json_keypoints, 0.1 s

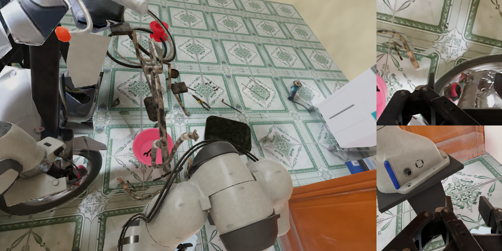R -63 -135 370, -33 -87 -37, -85 44 -27, 40. L 299 273 481, -17 1 -99, 3 100 0, 76. Camera 65 -4 1218, 40 -33 -86, -36 -91 19
{"right": {"points": [-23.6, -31.2, 414.5, -37.6, -148.5, 378.1, -88.5, -122.3, 361.8]}, "left": {"points": [319.3, 272.5, 599.0, 300.3, 321.4, 480.8, 297.4, 225.0, 480.7]}}

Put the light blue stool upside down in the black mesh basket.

{"right": {"points": [-19.6, 29.7, 370.5, -36.8, -91.6, 354.1, -73.1, -66.5, 314.2]}, "left": {"points": [319.8, 271.9, 602.3, 302.3, 319.8, 483.4, 298.7, 223.4, 484.3]}}
